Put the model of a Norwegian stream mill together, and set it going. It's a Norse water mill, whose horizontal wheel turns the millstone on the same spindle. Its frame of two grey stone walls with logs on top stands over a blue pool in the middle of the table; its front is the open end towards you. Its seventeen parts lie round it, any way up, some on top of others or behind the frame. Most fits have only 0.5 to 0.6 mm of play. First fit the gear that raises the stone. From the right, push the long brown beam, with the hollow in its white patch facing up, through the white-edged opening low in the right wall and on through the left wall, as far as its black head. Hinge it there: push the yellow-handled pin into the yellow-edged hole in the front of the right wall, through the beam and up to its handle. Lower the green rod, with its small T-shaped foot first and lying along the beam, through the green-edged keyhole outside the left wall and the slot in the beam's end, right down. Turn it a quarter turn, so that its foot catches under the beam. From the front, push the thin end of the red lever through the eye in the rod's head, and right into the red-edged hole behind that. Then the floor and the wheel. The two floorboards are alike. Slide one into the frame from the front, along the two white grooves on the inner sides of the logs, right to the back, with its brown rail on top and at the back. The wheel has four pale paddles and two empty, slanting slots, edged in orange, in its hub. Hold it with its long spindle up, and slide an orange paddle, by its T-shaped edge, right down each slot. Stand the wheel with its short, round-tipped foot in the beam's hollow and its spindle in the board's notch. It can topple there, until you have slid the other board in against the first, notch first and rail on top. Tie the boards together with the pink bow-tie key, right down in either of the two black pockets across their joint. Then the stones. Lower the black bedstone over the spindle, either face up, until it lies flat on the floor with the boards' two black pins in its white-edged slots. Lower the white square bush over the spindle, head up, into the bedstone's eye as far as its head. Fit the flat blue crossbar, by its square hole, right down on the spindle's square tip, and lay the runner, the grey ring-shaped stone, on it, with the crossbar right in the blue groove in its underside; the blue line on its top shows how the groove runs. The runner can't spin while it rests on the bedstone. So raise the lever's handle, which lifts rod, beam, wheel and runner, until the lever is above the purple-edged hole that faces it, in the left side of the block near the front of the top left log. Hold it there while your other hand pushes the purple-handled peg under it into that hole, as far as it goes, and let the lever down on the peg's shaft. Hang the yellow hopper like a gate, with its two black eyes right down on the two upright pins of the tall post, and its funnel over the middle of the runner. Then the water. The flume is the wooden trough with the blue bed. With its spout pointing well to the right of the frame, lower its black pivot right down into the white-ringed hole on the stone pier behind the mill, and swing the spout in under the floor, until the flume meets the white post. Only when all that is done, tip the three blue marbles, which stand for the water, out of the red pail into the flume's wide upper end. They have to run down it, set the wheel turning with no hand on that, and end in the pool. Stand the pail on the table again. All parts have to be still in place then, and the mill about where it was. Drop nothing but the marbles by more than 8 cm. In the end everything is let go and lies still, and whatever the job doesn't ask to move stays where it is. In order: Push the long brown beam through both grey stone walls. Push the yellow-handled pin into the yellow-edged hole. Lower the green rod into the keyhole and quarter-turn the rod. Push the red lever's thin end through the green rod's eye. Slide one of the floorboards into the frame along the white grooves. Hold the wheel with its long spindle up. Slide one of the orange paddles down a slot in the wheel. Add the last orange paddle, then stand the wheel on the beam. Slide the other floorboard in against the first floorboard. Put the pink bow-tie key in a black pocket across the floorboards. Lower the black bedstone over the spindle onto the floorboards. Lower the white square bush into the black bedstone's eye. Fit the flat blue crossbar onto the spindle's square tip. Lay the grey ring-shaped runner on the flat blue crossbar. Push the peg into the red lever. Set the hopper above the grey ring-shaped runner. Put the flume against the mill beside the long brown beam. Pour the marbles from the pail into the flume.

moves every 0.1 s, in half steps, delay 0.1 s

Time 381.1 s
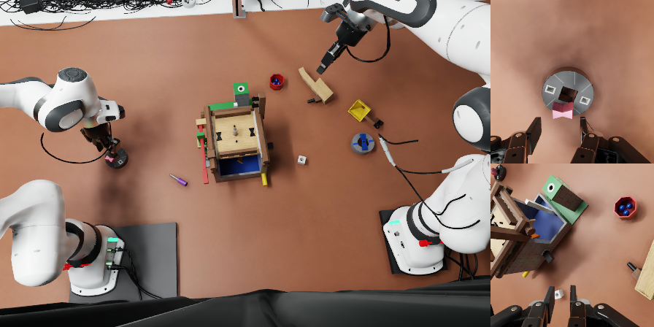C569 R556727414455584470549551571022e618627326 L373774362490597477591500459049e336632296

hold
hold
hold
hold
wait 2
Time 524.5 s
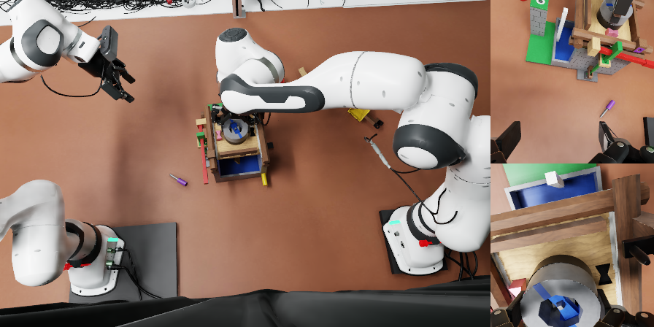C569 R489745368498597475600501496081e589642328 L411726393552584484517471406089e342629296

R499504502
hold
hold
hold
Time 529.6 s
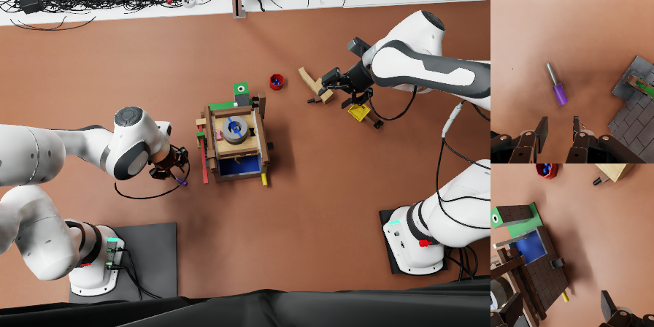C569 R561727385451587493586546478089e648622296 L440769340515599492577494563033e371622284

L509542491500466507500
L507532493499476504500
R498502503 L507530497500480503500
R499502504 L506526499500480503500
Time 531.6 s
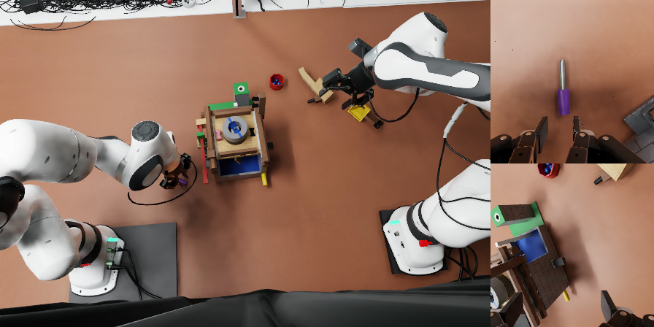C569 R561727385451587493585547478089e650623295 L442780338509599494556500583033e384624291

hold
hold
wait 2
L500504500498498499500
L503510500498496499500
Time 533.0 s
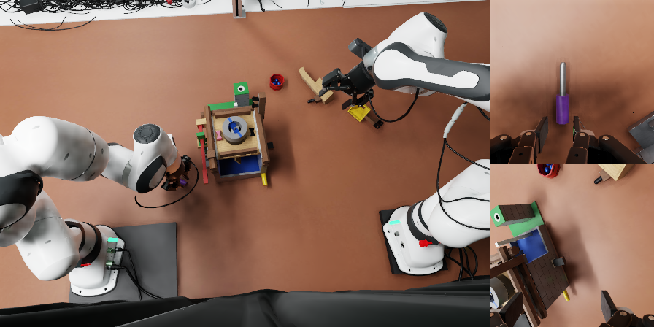C569 R561727385451587493585547478089e650623295 L442786338509599493552501585033e390625295

L507516497
L507516497
L507516497
L507518497
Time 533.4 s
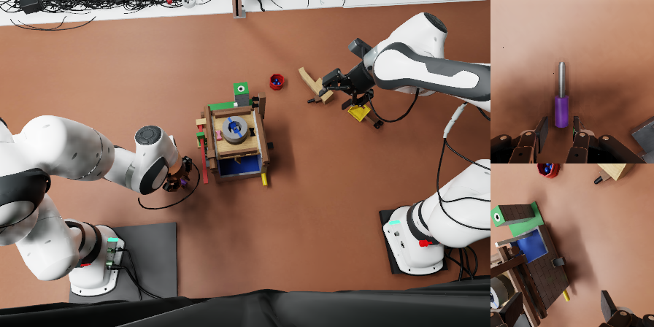C569 R561727385451587493585547478089e650623295 L442788338509599493552501585033e393626297

L504514498
L504508498
L503504500
L506502499
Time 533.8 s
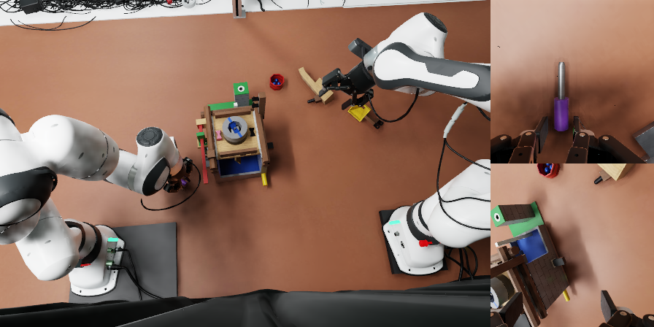C569 R561727385451587493585547478089e650623295 L442790338509599493552501585033e395627298

L506500499
L504500498
hold
hold
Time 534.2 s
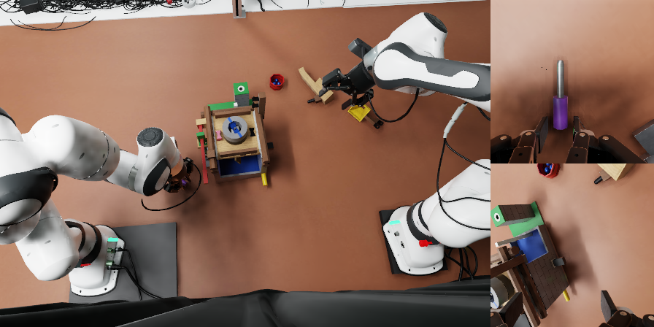C569 R561727385451587493585547478089e650623295 L443790338509599493553501585033e395627298

hold
L498502503
L498500503
hold
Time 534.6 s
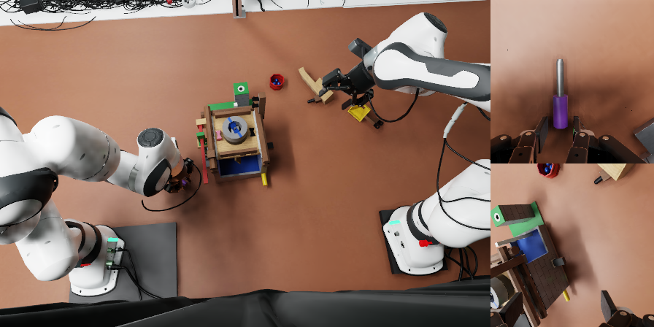C569 R561727385451587493585547478089e650623295 L443790338509599493554501584033e395627298

hold
hold
hold
L500500500500500500466
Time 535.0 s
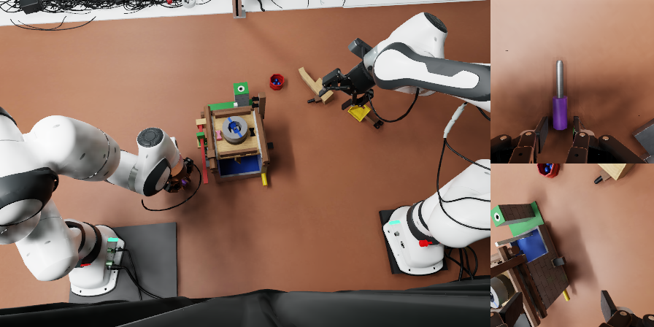C569 R561727384451587493585547478089e650623295 L443790338509599493554501584033e395627298

L500500500500500500466
L500500500500500500470
L500500500500500500480
L500500500500500500484
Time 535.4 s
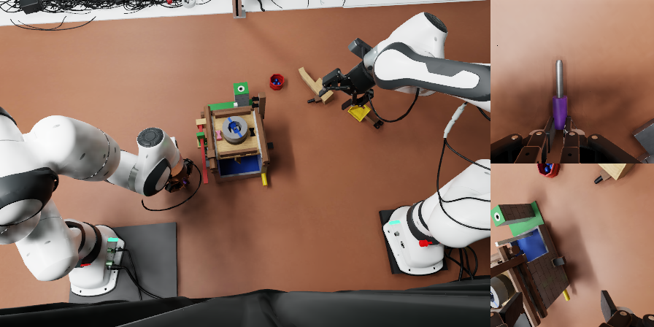C569 R561727384451587493585547478089e650623295 L443790338509599493554500584016e395627298

L500500500500500500484
L500500500500500500484
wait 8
R484502488504498498460 L498482499
R469504478507498497460 L498464499
R446504462513498495460 L497448498498506499490
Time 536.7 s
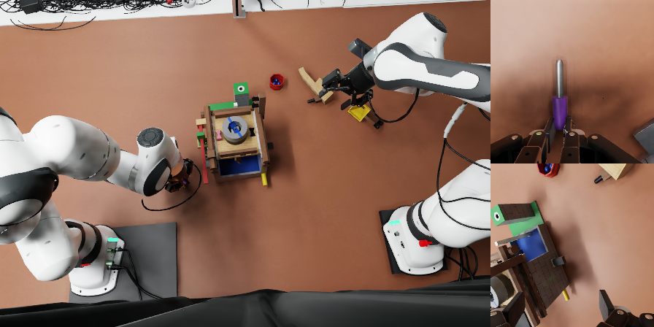C569 R560727384451587493586546478080e650623295 L443790338509599494554500584016e395627298

R431504456519498494460 L496436492497512498490
R439504465518500495469 L492440487494512498490
R437502461521500495480 L487448484492518497490
R434502461521500495490 L483454483491524499490
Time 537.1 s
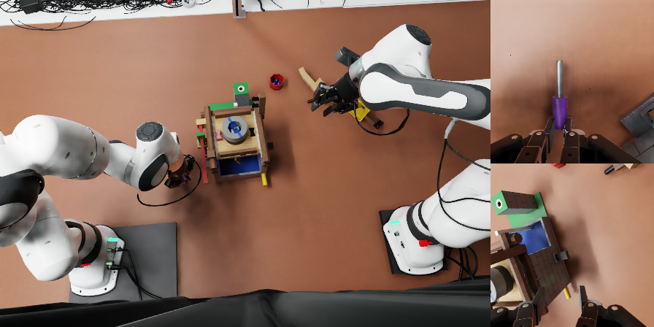C569 R551727377455589497588544483038e648623293 L444784340511599493559499581016e390625295

R426502455523500495500 L480460483491532499490
R443502467517500497500 L480468486493524500490
R441502466517500497500 L481468489493526500490
R437502465518500495500 L481466489491528499490
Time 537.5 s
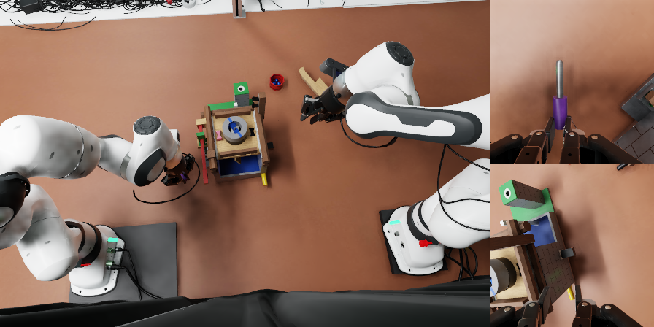C569 R542727370459591504590541487033e647623290 L444780339511599490568500573016e385624293

R425504457521498495500 L483464490490532498490
R437506468517498497500 L485466494492526497490
R433508467517498497500 L485466494492526497490
R429508469518498495500 L483464493492530497490
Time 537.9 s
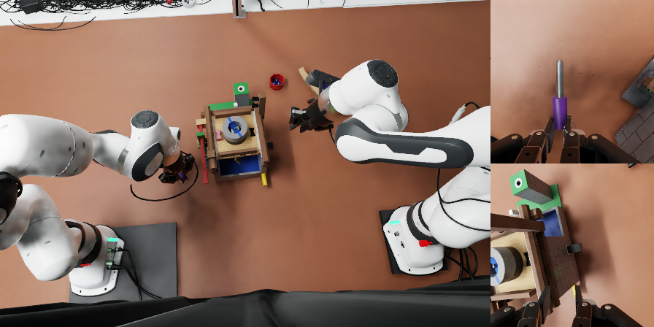C569 R534727362462592511592539492033e644623288 L443777338511598485577501564016e382623292

R418508464519498494500 L481462492492534497490
R426504473515498496500 L482466495492526497490
R420504471512498496500 L482466495492526497490
R413504471513498495500 L479466495492530497490
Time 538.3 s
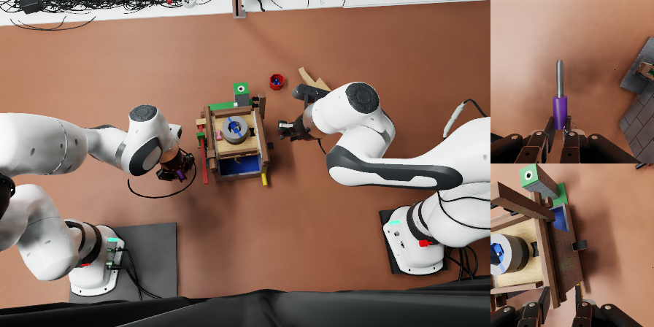C569 R526728355467592519594534496033e640623287 L443774338511598482585500552016e380623291

R403504464515496496500 L477464494491534496490
R414504469511496498500 L479468495492526497490
R412504465508496499500 L479468495492526497490
R407504461510496497500 L477466494492528497490
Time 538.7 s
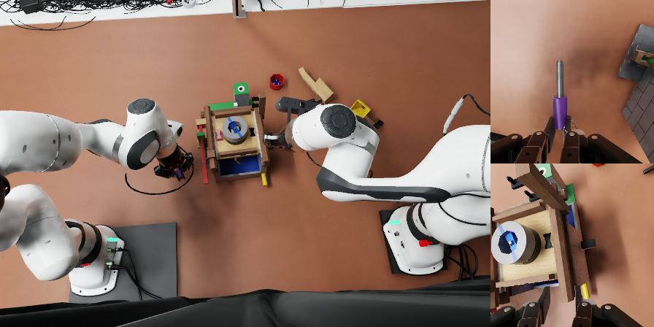C569 R518729350471592527595530500033e633623286 L442771338511597478592498540016e378623290

R399504453512496494500 L476464493491532496490
R416504460506496495500 L477468494492526497490
R413504456505496493500 L476466495492526497490
R411504457506496492500 L475466494492528494490
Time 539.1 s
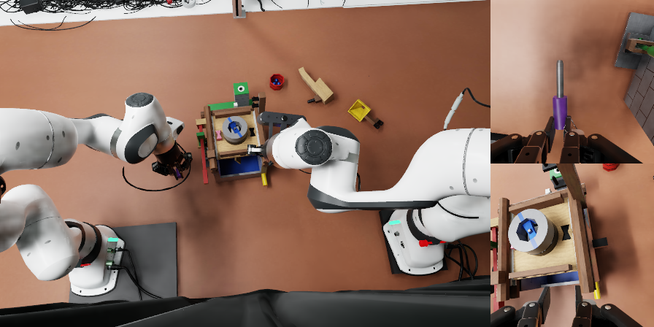C569 R508729344475590535597526504033e626623289 L441769338511596474596496528016e376623290

R400506447507496490500 L472464495490532493490
R413506453502496494500 L473468496493526495490
R407508451499496494500 L472468495493526495490
R404510452500496493500 L471468492492528494490
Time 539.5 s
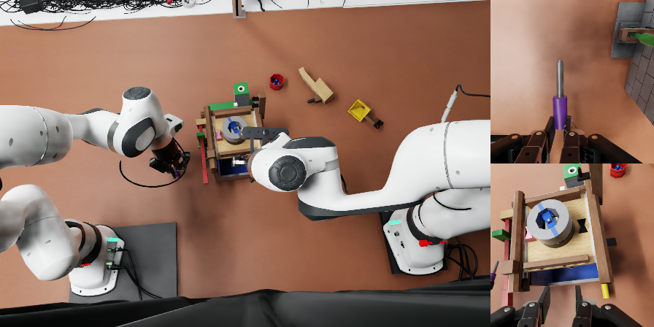C569 R499730339479588543598520507033e619623297 L439766339511595470599493515016e375623290

R394514442501496491500 L470466494490532493490
R409516445497496493500 L472468495492526494490
R407526441494496491500 L472468495492526494490
R406534443498496489500 L470468494492528494490
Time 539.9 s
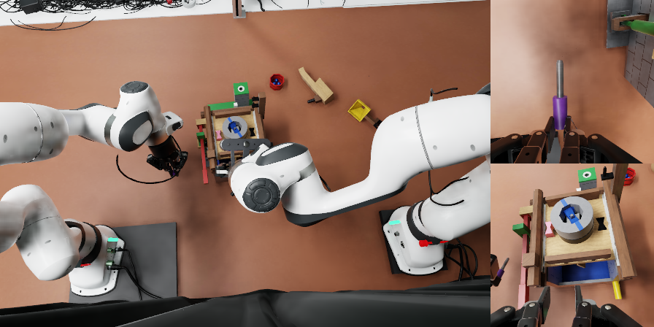C569 R489729334482585549598515509033e610626310 L438764339511593466599489502016e373623290

R397538437500496486500 L469466493491532491490
R414540444499498487500 L470470494493526495490
R413556453499498484500 L469468495492528494490
R413568463502498484500 L467464494491532491490
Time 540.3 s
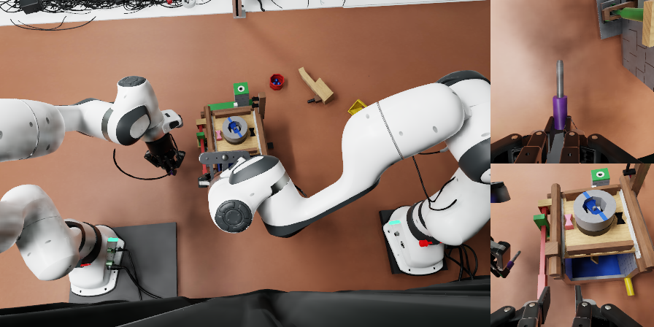C569 R479730328485583553599510511033e597633318 L436762339511592462598484489016e373623290

R417570468502498484500 L467464494490532490490
R429586482503496482500 L462462495489536488490
R443596497504496481500 L459458496489542485490
R461580500502496484500 L456456496488546482490
